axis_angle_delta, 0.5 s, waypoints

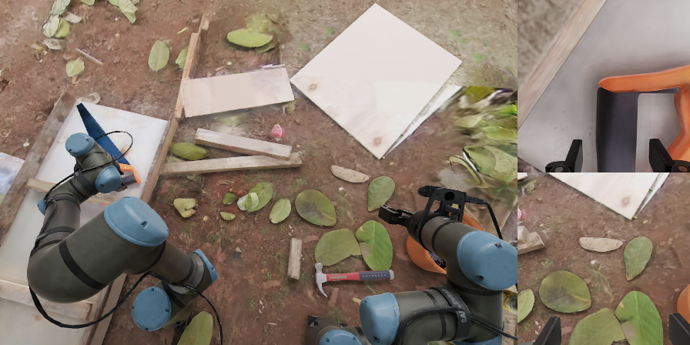R 373 -339 426, 49 2 -87, 0 -100 -2, 88. L 396 598 82, -1 5 -100, 83 56 2, 59. Camera 124 -15 1135, 37 8 -93, 20 -98 0

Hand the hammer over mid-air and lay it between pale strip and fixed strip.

left position: 0.1 0.1 2.8; rotation: 0.75 -0.66 -0.02 0.2; gripper: 5.9
